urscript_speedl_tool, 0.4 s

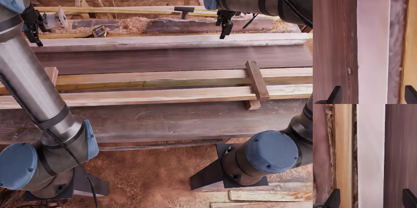R 331 677 754, 1 100 -1, 6 -1 -100, 87. L -521 688 696, 0 100 0, -7 0 100, 87. Camera 757, 2 89 46, 100 -3 0

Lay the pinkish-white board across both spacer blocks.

speedl(in_tool([0.000, 0.002, 0.040, 0.00, 0.00, 0.00]), a=5) # right
rq_move(30) # right
speedl(in_tool([0.000, 0.004, 0.022, 0.00, 0.00, 0.00]), a=5) # left
rq_move(30) # left
